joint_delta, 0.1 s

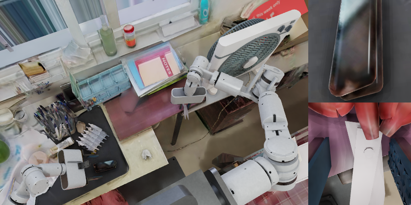R joints -37 54 31 -81 61 91 59, 425 -373 28, 0 1 -100, -39 -92 -1, 36. L joints -113 -66 145 -111 -58 73 41, 333 153 69, -11 -61 -79, -98 18 0, 93. Camera 62 -8 1217, 35 -18 -92, -45 -89 0

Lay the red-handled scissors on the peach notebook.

R499500500501499500500489 L500500500500500500500501
